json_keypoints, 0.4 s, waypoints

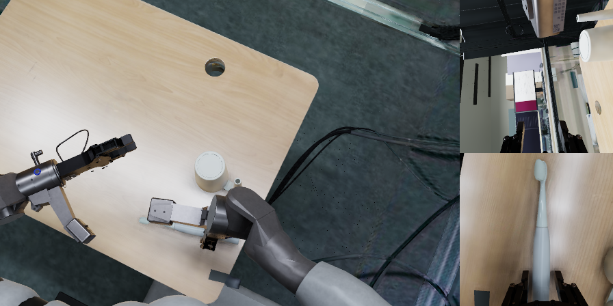R 263 130 17, -5 22 -97, 97 25 1, 35. L 326 325 198, 77 -63 0, 7 8 -99, 47. Camera 108 -1 1227, 27 13 -95, 44 -90 0
{"right": {"points": [269.2, 103.6, 133.9, 236.4, 123.0, 16.8, 290.0, 136.6, 17.1]}, "left": {"points": [233.1, 401.4, 197.9, 328.1, 327.8, 164.7, 323.6, 322.6, 231.5]}}

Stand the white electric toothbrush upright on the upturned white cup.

{"right": {"points": [269.5, 103.3, 133.4, 253.4, 127.6, 16.6, 272.8, 132.6, 16.6]}, "left": {"points": [233.3, 401.5, 197.7, 328.4, 328.0, 164.6, 323.8, 322.8, 231.8]}}
